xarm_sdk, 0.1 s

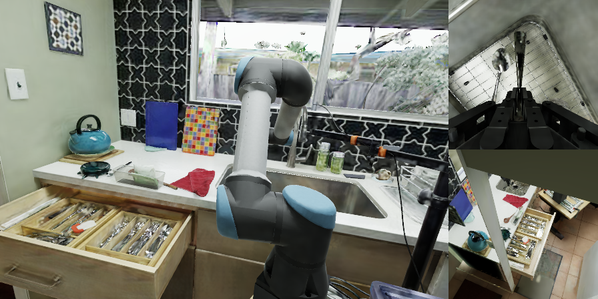R 472 -519 240, 0 0 -100, -12 -99 0, 6. Camera -123 483 703, 59 -76 -27, -78 -62 7
arm.set_servo_cartesian([471.9, -518.8, 239.8, 179.9, -0.2, -6.8])
arm.set_gripper_position(59)

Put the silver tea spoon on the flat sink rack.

arm.set_servo_cartesian([421.3, -566.5, 106.3, 180.2, 0.0, -6.8])
arm.set_gripper_position(0)
